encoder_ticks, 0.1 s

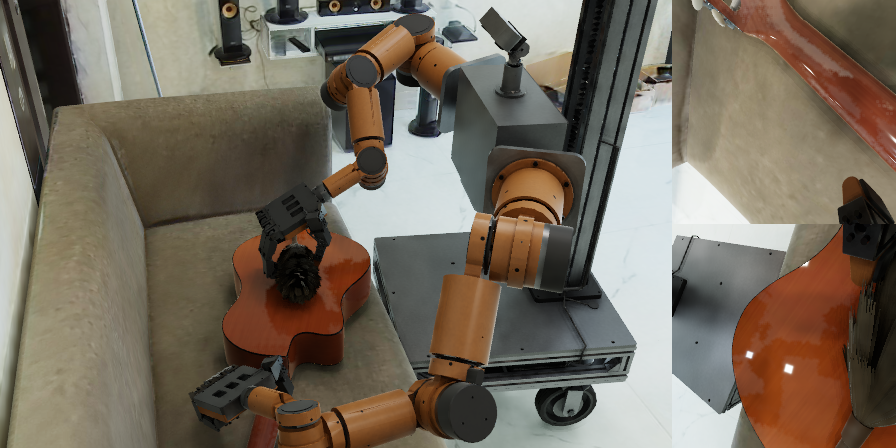R joints -9 111 138 51 28 -63 -52, 432 103 161, -33 17 -93, -87 33 37, 54, tips -86 -66 155, -124 -145 143, -91 -156 144, -37 -90 43, -19 -109 34. L joints -92 -49 -126 64 -97 -77 -106, 545 495 58, -42 11 -90, 88 -21 -44, 151, tips -95 47 167, -182 207 116, -158 230 112, -38 90 38, -18 109 35. Camera 501 1559 1279, -9 -82 -56, -99 11 0
1945,3307,3613,2628,2367,1329,1461,54,-86,-66,155,-124,-145,143,-91,-156,144,-37,-90,43,-19,-109,34,1002,1496,615,2780,945,1170,847,151,-95,47,167,-182,207,116,-158,230,112,-38,90,38,-18,109,35

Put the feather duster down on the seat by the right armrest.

1960,3294,3622,2653,2371,1322,1466,51,-85,-66,155,-124,-145,143,-91,-156,145,-37,-90,43,-19,-109,35,1002,1496,615,2780,945,1170,847,150,-96,46,167,-182,206,116,-158,230,112,-38,90,38,-19,109,34
